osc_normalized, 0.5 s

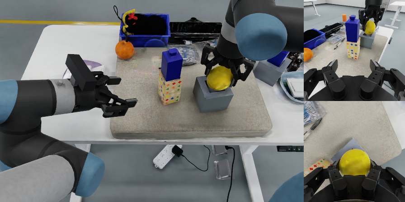R 518 -175 167, -1 -1 -100, -50 -87 1, 65. L 438 94 193, 50 -71 -49, -82 -57 0, 78. Camera 69 22 665, 58 0 -81, 2 -100 1

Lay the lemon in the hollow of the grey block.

[0.000, -0.002, -0.038, 0.000, 0.000, 0.000, 0.41, 0.000, 0.000, 0.000, 0.000, 0.000, 0.000, -0.84]
